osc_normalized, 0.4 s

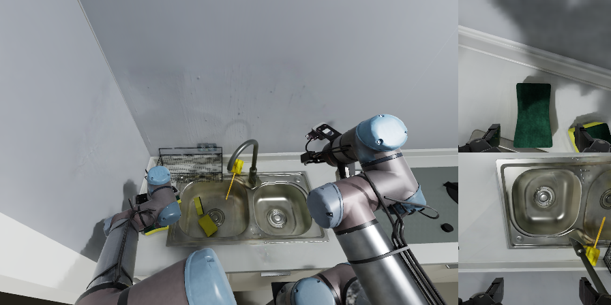R 368 -306 417, 48 -1 -88, 3 100 0, 88. L 331 332 98, -5 28 -96, 96 28 4, 88. Camera -62 7 957, 67 -1 -75, -2 -100 -1

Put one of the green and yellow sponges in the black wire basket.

[0.000, 0.000, 0.000, 0.000, 0.000, 0.000, -1.00, -0.042, 0.097, -0.424, 0.000, 0.044, 0.000, -1.00]
